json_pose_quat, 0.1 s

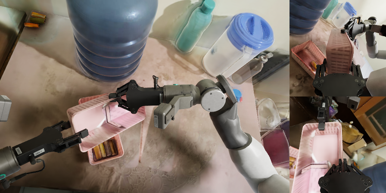R 321 228 232, -9 96 -25, 62 25 74, 3. L 234 301 206, 61 -74 -27, -48 -62 62, 59. Camera 118 219 706, 42 -15 -89, 8 -98 21
{"right": {"position": [0.321, 0.228, 0.232], "rotation": [0.235, -0.238, -0.755, -0.564], "gripper": 0.003}, "left": {"position": [0.234, 0.301, 0.206], "rotation": [0.429, 0.793, -0.073, 0.426], "gripper": 0.059}}

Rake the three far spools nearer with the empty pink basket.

{"right": {"rotation": [0.236, -0.239, -0.755, -0.564], "gripper": 0.000}, "left": {"gripper": 0.018}}
